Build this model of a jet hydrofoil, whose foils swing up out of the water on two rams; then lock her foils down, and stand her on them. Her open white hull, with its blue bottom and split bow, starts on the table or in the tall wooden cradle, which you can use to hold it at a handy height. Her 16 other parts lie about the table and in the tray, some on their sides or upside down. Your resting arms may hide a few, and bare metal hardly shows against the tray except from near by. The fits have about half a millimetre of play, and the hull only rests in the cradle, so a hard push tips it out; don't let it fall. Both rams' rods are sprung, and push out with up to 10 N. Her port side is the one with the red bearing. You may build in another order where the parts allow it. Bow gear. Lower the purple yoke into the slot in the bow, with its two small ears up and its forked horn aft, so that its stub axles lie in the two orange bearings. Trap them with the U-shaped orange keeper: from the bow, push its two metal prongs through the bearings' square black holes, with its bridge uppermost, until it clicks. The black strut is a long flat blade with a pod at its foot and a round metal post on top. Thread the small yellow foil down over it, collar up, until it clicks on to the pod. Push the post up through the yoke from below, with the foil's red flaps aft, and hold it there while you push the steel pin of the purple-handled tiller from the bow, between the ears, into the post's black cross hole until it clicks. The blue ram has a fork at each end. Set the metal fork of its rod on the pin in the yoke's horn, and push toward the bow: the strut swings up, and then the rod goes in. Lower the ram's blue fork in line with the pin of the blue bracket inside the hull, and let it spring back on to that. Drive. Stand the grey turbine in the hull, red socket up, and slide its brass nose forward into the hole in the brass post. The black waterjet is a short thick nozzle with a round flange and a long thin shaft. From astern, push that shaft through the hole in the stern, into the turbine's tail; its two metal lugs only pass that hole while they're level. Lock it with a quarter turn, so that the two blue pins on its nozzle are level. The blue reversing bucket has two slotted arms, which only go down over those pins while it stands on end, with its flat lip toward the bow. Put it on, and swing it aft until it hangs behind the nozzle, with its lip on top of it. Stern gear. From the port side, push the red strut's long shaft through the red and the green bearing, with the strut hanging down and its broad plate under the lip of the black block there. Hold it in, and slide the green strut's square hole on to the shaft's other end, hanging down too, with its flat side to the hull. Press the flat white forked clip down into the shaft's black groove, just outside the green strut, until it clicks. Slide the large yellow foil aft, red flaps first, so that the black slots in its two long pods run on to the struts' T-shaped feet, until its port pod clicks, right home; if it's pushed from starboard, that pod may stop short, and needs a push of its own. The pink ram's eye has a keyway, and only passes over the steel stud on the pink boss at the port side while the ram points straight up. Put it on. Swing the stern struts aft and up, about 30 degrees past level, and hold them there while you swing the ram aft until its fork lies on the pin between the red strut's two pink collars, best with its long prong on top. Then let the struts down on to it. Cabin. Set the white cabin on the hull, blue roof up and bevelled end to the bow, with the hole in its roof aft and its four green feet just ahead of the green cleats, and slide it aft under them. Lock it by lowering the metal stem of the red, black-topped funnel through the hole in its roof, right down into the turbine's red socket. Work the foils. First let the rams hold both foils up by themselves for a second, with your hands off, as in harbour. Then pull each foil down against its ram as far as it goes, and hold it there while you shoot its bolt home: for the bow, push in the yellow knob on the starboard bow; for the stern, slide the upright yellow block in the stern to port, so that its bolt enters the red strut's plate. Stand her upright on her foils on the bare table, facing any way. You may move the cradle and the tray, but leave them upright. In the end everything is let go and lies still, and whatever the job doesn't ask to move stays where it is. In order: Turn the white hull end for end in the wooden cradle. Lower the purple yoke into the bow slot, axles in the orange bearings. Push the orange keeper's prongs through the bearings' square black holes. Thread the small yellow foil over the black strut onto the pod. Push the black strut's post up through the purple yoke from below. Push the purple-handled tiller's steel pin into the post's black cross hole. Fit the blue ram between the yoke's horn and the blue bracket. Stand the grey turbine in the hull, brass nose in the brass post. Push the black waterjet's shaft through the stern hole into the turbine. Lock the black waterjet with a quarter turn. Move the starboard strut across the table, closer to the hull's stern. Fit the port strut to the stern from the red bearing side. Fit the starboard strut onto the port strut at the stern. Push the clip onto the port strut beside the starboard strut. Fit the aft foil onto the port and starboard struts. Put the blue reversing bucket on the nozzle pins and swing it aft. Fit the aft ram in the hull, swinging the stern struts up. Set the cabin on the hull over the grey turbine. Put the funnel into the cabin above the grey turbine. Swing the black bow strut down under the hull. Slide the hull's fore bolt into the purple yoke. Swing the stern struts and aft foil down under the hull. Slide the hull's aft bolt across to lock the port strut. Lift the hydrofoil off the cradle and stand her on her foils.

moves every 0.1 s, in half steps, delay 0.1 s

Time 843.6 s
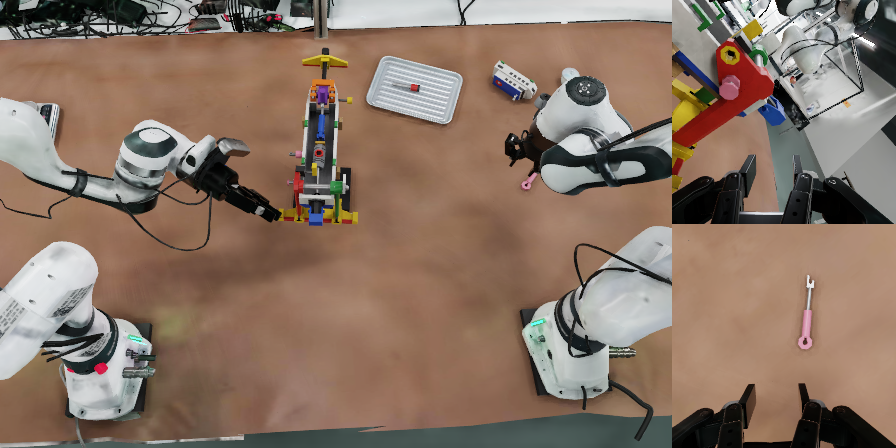C565 R616773419501599514584506446047e650634326 L468748371584511447481414452040e320676365

R569522563486510497500
R573524563485510495500
R570524560485510495500
R572524559485508495500
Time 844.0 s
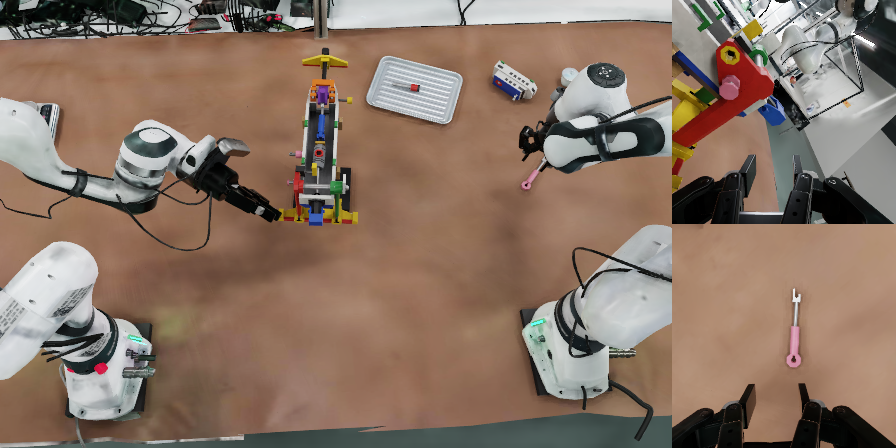C565 R625776425498600508582506443047e646634333 L468748371584511447481414452040e320676365

R571522557486508493500
R556516548490506491500
R538520541492504490500
R524522533494504491500
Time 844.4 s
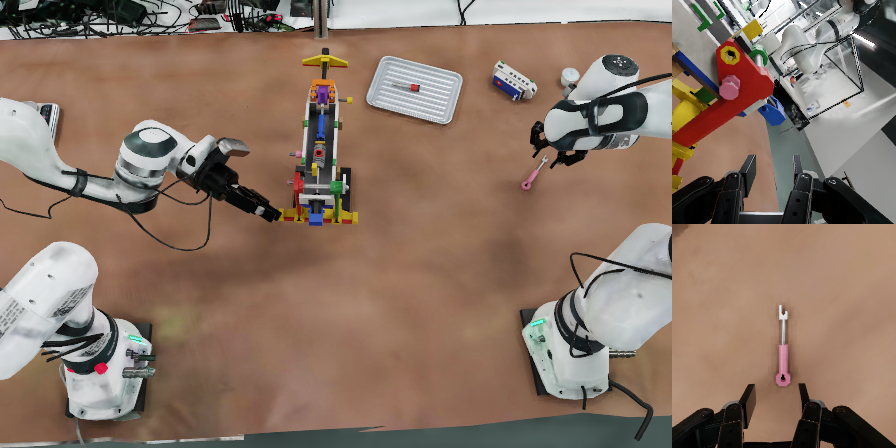C565 R633779429496600503580505440047e640635341 L468748371584511447481414452040e320676365

R518524527494502491500
R518524529496502491500
R517520532497502493500
R516518534499502492500
